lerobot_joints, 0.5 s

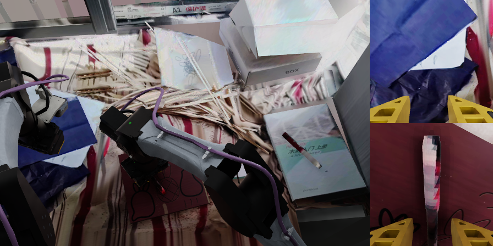R joints 47 137 112 -65 0 13, 316 103 26, 1 0 -100, 55 -83 1, 31. L joints 16 110 89 -62 2 39, 376 333 117, 14 0 -99, -38 -92 -5, 31. Camera -4 42 864, 48 -4 -88, -8 -100 0
{"right_j1.pos": 46.9, "right_j2.pos": 136.8, "right_j3.pos": 111.6, "right_j4.pos": -64.7, "right_j5.pos": 0.4, "right_j6.pos": 13.0, "right_grip.pos": 34, "left_j1.pos": 16.1, "left_j2.pos": 109.7, "left_j3.pos": 89.4, "left_j4.pos": -62.1, "left_j5.pos": 2.2, "left_j6.pos": 38.7, "left_grip.pos": 33}

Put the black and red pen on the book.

{"right_j1.pos": 46.9, "right_j2.pos": 136.7, "right_j3.pos": 110.3, "right_j4.pos": -63.2, "right_j5.pos": 0.4, "right_j6.pos": 12.7, "right_grip.pos": 35, "left_j1.pos": 16.1, "left_j2.pos": 109.6, "left_j3.pos": 89.4, "left_j4.pos": -62.1, "left_j5.pos": 2.2, "left_j6.pos": 38.7, "left_grip.pos": 33}
